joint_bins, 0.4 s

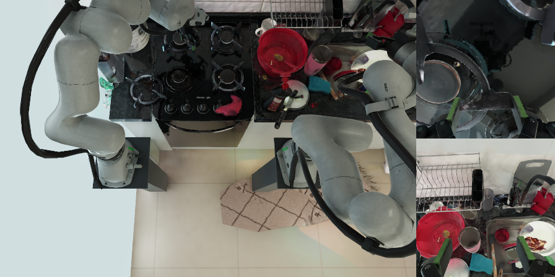R joints -7 -70 -42 -173 -11 158 -32, 352 -612 439, 84 0 -55, 0 -100 -1, 90. L joints -12 41 -17 -102 15 139 9, 573 99 70, -2 -1 -100, -69 -72 3, 74. Camera -249 9 1227, 27 -1 -96, 0 -100 1

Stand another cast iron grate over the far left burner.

128 128 128 128 128 128 128 254 126 132 130 128 130 132 127 95
